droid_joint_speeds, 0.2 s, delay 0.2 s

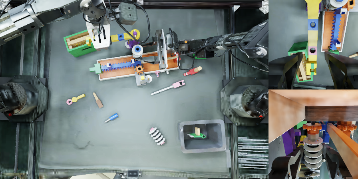R joints -43 32 37 -49 -78 16, 184 -15 93, -12 99 2, -99 -12 1, 40. L joints 30 12 -7 -2 80 20, 216 102 174, 1 -7 -100, -98 -17 0, 42. Camera -5 -7 717, 7 1 -100, 1 -100 0

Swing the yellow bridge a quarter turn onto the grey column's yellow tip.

[0.01, 0.00, -0.01, 0.01, 0.00, 0.00, 1.00, 0.00, 0.01, 0.06, 0.00, -0.06, 0.00, 0.33]
